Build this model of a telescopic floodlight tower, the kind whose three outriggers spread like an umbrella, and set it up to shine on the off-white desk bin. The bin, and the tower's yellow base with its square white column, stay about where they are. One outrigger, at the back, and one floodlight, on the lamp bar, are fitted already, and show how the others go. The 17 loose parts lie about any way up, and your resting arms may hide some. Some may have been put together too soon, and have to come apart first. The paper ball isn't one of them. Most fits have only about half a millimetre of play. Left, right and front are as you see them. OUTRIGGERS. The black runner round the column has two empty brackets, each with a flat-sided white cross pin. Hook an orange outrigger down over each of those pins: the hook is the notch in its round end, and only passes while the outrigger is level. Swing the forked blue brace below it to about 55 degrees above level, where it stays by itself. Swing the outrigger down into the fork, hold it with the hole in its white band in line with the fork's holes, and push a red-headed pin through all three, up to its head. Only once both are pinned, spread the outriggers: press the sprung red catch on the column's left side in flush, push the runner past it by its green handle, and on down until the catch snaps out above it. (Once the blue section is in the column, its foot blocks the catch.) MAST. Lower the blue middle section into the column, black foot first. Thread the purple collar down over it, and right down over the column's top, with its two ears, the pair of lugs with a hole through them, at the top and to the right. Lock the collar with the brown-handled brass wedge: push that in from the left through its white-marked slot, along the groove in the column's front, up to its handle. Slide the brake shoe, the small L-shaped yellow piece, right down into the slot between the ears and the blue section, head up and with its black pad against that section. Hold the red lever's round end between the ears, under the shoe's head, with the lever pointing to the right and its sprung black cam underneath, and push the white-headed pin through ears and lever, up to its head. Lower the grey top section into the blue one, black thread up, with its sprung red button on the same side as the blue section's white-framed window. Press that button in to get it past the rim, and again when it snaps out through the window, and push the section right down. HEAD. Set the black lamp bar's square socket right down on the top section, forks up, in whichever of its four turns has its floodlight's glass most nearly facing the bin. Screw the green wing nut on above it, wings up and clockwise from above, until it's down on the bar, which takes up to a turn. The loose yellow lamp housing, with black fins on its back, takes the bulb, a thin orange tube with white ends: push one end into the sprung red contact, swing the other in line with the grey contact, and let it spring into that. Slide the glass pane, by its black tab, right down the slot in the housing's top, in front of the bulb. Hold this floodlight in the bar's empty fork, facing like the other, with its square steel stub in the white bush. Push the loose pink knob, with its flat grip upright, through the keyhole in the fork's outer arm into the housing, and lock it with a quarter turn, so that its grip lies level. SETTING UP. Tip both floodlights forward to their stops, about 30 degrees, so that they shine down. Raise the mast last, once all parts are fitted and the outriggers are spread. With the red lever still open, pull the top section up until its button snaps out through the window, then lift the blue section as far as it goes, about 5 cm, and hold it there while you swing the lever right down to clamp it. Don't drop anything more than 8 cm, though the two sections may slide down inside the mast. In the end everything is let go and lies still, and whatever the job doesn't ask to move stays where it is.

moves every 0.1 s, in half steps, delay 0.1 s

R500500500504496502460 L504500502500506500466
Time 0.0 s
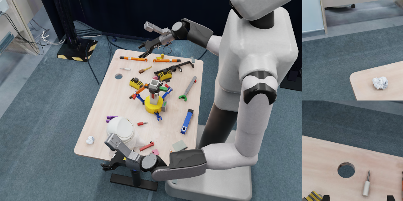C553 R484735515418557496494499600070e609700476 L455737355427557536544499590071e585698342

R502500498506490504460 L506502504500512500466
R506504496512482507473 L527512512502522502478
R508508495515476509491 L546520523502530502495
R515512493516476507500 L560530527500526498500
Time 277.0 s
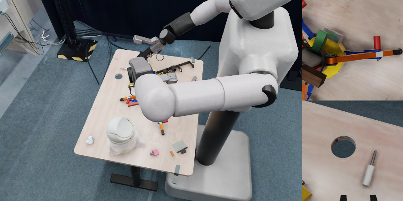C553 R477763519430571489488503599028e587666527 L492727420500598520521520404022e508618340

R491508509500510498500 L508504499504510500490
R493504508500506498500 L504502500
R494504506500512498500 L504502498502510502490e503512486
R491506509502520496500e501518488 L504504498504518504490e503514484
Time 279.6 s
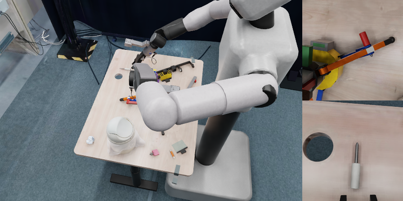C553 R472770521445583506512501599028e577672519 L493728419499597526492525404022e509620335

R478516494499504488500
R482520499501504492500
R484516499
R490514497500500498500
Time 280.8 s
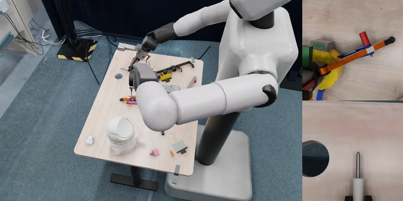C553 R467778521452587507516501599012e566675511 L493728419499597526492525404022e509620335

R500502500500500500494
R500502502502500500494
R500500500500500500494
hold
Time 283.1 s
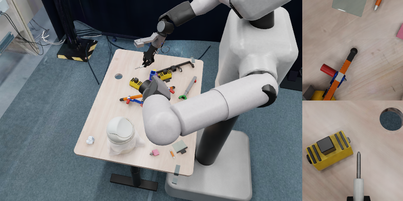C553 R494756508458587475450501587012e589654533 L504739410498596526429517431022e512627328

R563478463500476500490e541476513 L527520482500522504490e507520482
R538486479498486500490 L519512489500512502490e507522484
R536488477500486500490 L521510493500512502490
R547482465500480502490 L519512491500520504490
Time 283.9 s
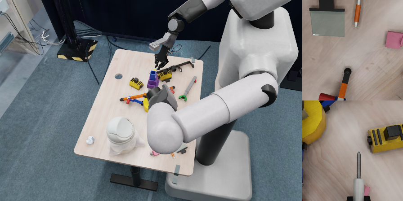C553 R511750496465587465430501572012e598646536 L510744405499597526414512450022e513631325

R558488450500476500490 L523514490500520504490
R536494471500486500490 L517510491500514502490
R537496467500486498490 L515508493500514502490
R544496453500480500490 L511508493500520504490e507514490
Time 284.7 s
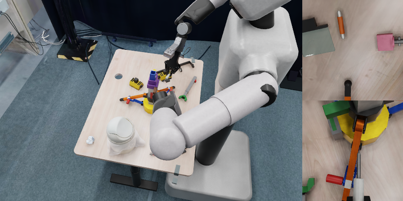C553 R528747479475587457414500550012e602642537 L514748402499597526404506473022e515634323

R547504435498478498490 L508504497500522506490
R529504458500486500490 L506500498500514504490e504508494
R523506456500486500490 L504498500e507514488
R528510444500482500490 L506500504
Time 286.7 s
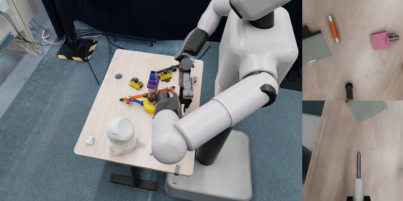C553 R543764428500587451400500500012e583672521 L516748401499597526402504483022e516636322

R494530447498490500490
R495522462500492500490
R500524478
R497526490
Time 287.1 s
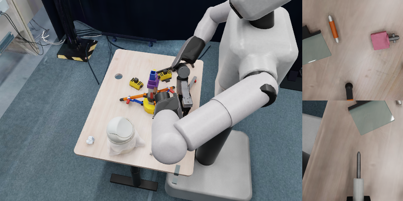C553 R542769420504587450400501494012e580678516 L516748401499597526402504483022e516636322

R500526494
R502520494500498500490
R502516496
R500516498
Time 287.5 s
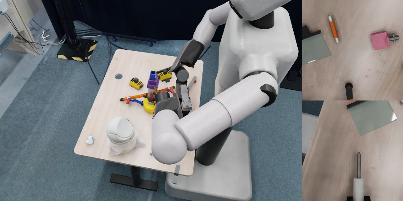C553 R542773420504587450400501494012e579680513 L516748401499597526402504483022e516636322

R502516498
R502516498
R502514498
R502510498
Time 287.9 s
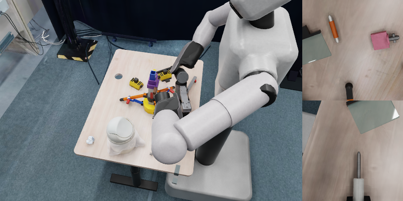C553 R542776419504587450400501494012e579681512 L516748401499597526402504483022e516636322

R502504498
hold
hold
R502504500
R502506500
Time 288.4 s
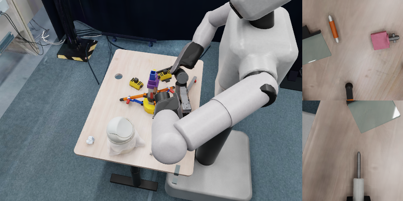C553 R542776419504587450400501493012e579681512 L516748401499597526402504483022e516636322

R500508500
R500506498
R500506498
R502508500
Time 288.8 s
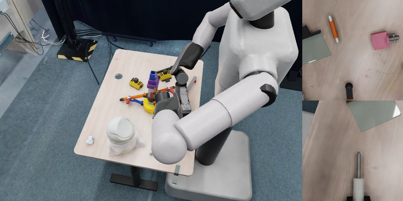C553 R542778419504587450400501493012e579681512 L516748401499597526402504483022e516636322

R502506500
hold
R500500500
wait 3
R500500500500500500514
R500500500500500500510
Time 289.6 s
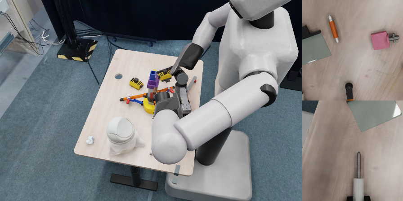C553 R542778419504587450400501493014e579681511 L516748401499597526402504483022e516636322

R500500500500500500508
hold
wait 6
R499484510
R499466520
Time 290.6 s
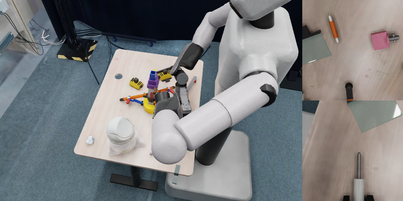C553 R542777420504587450400501493021e579680513 L516748401499597526402504483022e516636322

R503460540
R504460558502502500500
R505476542
R507486543502504498509
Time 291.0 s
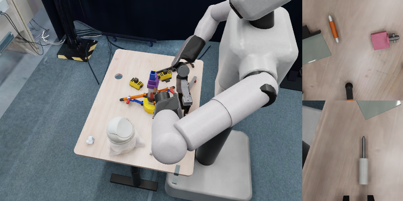C553 R543771429504587451400501494021e582675519 L516748401499597526402504483022e516636322

R518490555502504498509
R521492572504506496505
R523490572502506496500
R521488570502506498500
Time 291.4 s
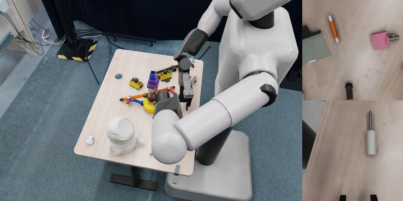C553 R547769441504588453400503497029e588668525 L516748401499597526402504483022e516636322

R523488572504508500500
R513492541e531478516
R513490543504504500500e529478514
R514484553504504502500
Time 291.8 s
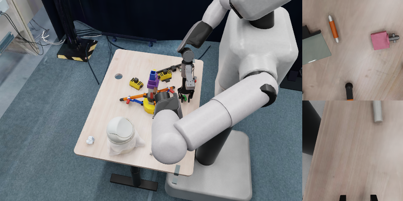C553 R551767451502589455400503501029e594661531 L516748401499597526402504483022e516636322

R517484571506506502500
R513482573506506504500
R509482573505504508500
R507482571505504508500
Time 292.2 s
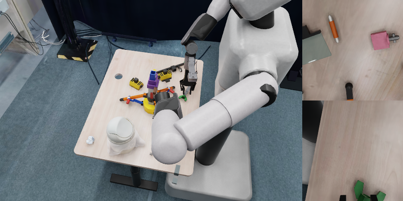C553 R553764466497591458400499505029e600651534 L516748401499597526402504483022e516636322

R499482572507504513500
R487480571509502519500
R487482569509500521500
R475482562508496525500
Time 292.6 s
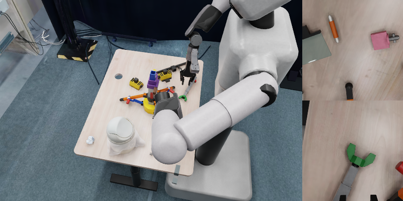C553 R551761479487592462401488506029e605642537 L516748401499597526402504483022e516636322

R464482557510492529500
R475488534507494519500
R472492524503492518500
R454488523502486528500
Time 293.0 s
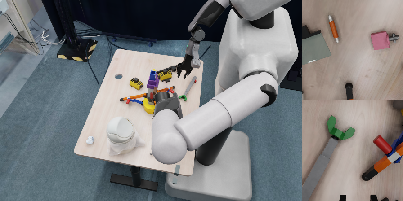C553 R544758488471589465405469499029e607637537 L516748401499597526402504483022e516636322

R450486522504486530500
R451486510504484530500
R452484496500482530500
R453484488498480530500
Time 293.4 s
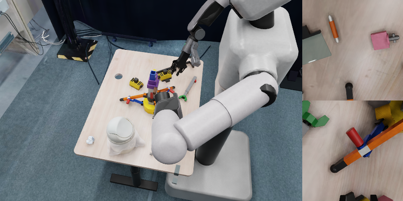C553 R533755490455581462416448487029e607637537 L516748401499597526402504483022e516636322

R455484483498480530500
R456482477496480528500
R458482469496478528500
R460480467496478528500
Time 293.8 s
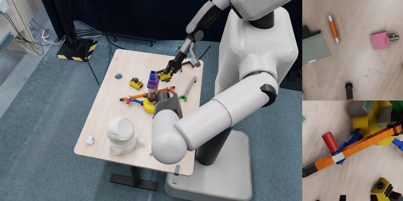C553 R525751485446570453432431476029e606641537 L516748401499597526402504483022e516636322

R467480459492476525500
R469480458492476525500e497536492
R475480454492476525500e497538490
R486484451490476523500
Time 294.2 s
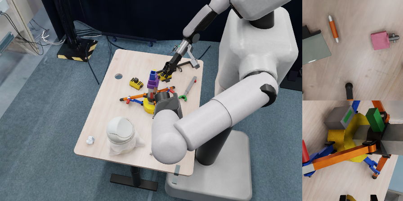C553 R519746476443556439452418469029e604648535 L516748401499597526402504483022e516636322

R492486449490474521500
R492482449490474521500
R496482448490472521500
R500484446489472519500
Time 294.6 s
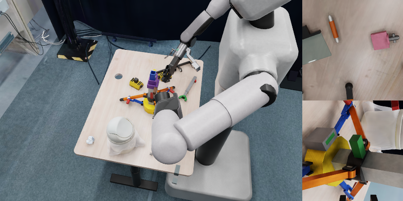C553 R519743466450543425472410467029e601655533 L516748401499597526402504483022e516636322

R508488446489472517500
R514492447489470517500
R518494447489470513500
R520496447489470511500
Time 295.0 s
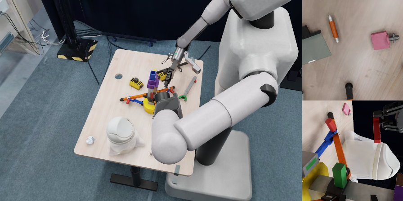C553 R522741456461532413489405470029e597661531 L516748401499597526402504483022e516636322

R528498450489468511500
R529502454491468509500
R516502473496480504500
R514502479496482502500
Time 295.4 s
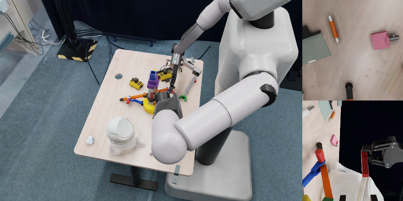C553 R528741446480524405501403476029e591666527 L516748401499597526402504483022e516636322

R522506480496478500500
R520506477494480500500
R509502485496488500500
R509506489498490498500
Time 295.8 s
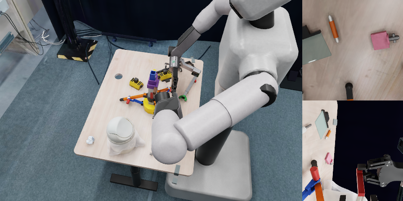C553 R532742442493520402505402480029e586669524 L516748401499597526402504483022e516636322

R511506491500490496500
R511506489500490496500
R511504491498490498500
R511506491498490496500
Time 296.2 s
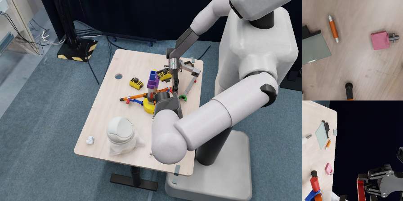C553 R534743441500520402504402480029e583671523 L516748401499597526402504483022e516636322

R509506491500490496500
R507504492500492498500
hold
hold
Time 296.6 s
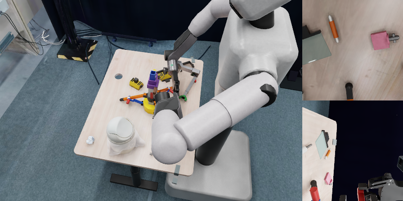C553 R536744439506519402503402481029e581672521 L516748401499597526402504483022e516636322

hold
hold
L506500504500506502490
L513500509500510502490
L534502525498518504490
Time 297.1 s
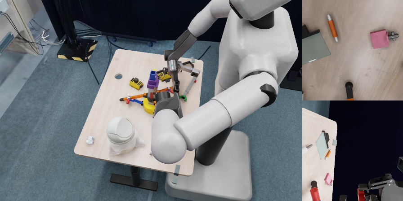C553 R536744439507519402503402481029e581672521 L517748403499597526401503486022e515637324

L549504538496526506490
L559504542496526506490
L551502536498518504490
L544502531498514502490
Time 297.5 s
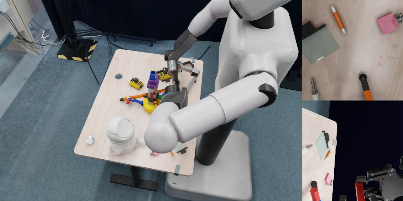C553 R536744439507519402503402481029e581672521 L526749410499597523400498502022e512639331

L532502526498512502490
L521500518500508502490
L515500511500508502490
L515500511500508502490
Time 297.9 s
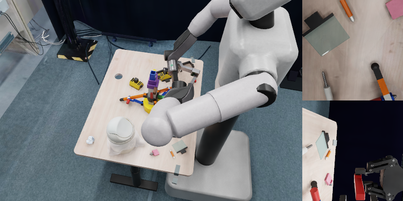C553 R536744439507519402503402481029e581672521 L531749413499598522400497508022e510642336

L517500511500510502490
L515502509498508502490
L513502509498508502490
L513502509498508502490
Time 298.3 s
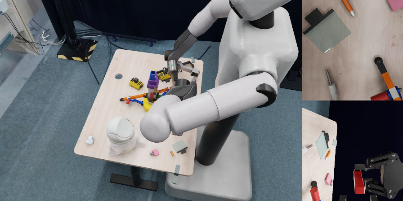C553 R536744439507519402503402481029e581672521 L534749416499598521401495514022e509642340

L511500509500508502490
L508500507
L504500502
Le497494510
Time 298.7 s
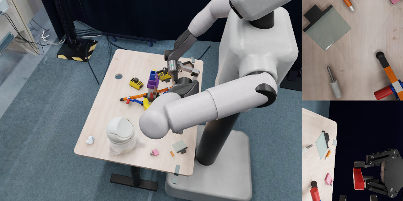C553 R536744439507519402503402481029e581672521 L535749417498598521402494518022e509643342

Le497494510
hold
hold
hold
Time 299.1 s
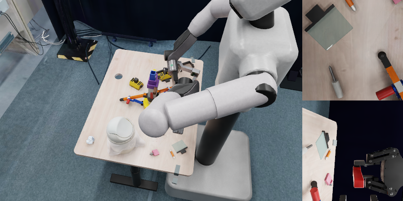C553 R536744439507519402503402481029e580672521 L536749417498598521402494518022e508642343

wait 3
R501504480
R503506460
R506504450496500502500
R503502456
R503502466
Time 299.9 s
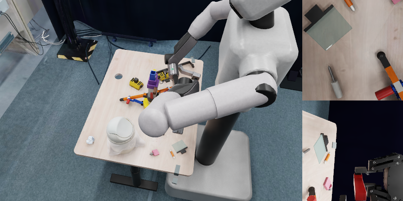C553 R537746431507519402503402481029e580674519 L536749417498598521402494518022e508642343

R500500474
R500500478
R499500480
R499498486
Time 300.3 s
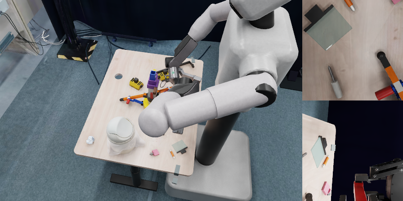C553 R538747427507519402503402481029e580676517 L536749417498598521402494518022e508642343

R497498488
R497498486
R497500484
R499498486
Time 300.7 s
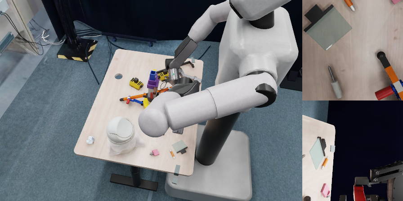C553 R538747425507519402503402481029e580677517 L536749417498598521402494518022e508642343

R497498492500502502477
R496498498500502502477
R498496500498502500486
R498498500500502500493
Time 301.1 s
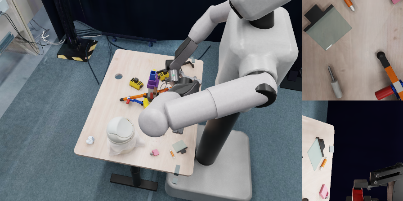C553 R538747424507519402504402481014e580677516 L536749417498598521402494518022e508642343

R498498502500502500493
R496498502500500502493
hold
hold
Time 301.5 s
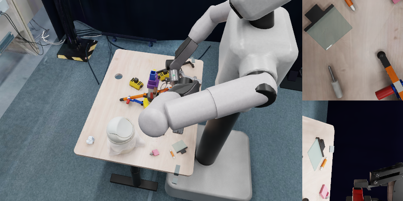C553 R538747424507519402504402481014e580677516 L536749417498598522402494518022e508642343

hold
hold
L500502500498500500514
L500500500498500500513
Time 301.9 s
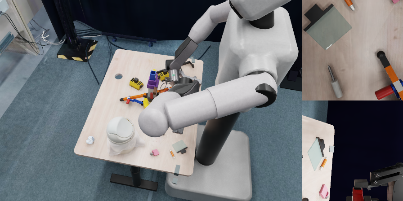C553 R538747424506519402504402481014e580677516 L536749417498598521402495518026e508642343

L500500500500500500508
hold
hold
hold
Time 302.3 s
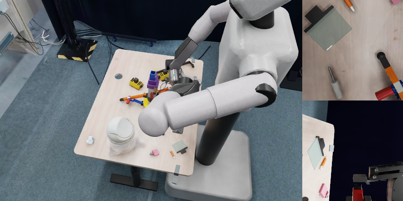C553 R537747424506519402504402481014e581677517 L536749417498598521402495518034e508642343

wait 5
R501498514498504494490
R500498528499508490490
R504498552497516484490
R505496569496520478490
R508502549499512484490
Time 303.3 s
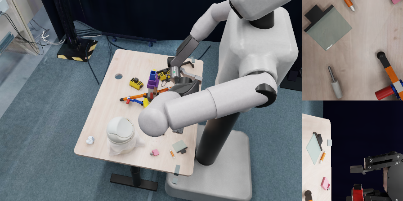C553 R537745431500516401495401484014e583675519 L536749417498598521402495518034e508642343

R509504547499512486490
R510498559495518480490
R515506571498522474490
R517508563498520476490
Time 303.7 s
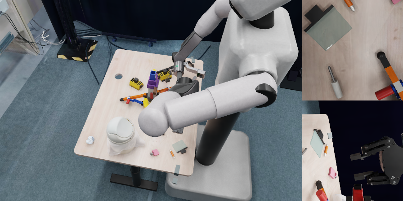C553 R538745443488514402478403489014e588672523 L536749417498598521402495518034e508642343

R515506539497512484490
R514506533497512486490
R512504531497514484490
R514508533499514484490
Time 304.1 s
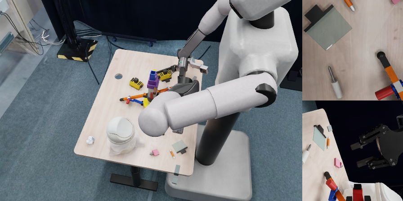C553 R540745450481513403467406494014e592670525 L536749417498598521402495518034e508642343

R509504519499508490490
R509504515499506490490
R507502515497510488490
R509504517497510488490
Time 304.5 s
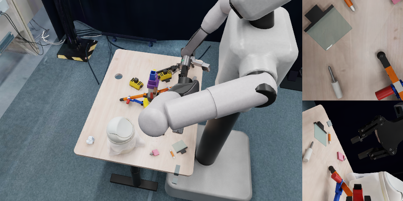C553 R541746455474514405459409498014e595668526 L536749417498598521402495518034e508642343

R511504515497508488490
R507502511499506492490
R507504511499510486490
R505502510497516480490
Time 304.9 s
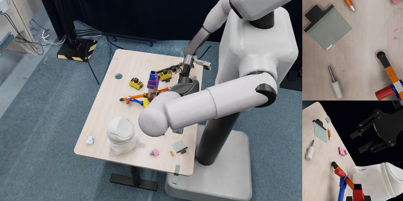C553 R542747457468515406451413503014e597667527 L536749417498598521402495518034e508642343

R509502509497512484490
R510500503498504494490
R504500498
hold
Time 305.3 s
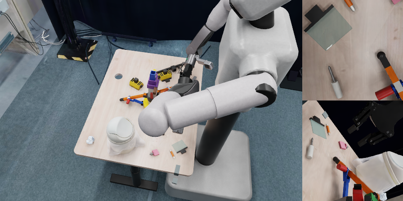C553 R543747458464516408446416507014e599666528 L536749417498598521402495518034e508642343

hold
L500484496
L500468494
L495452492
L493446491
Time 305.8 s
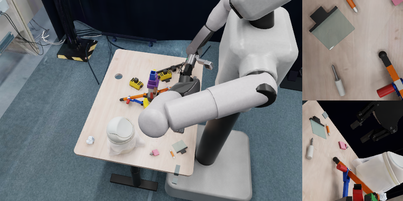C553 R543747458464516408446416507014e599666528 L537744415499598521402496518034e508640342

L497478508494492502495
L500510524488486499495e488510557
L511538541488488497500e488524581
L505552544490490501500
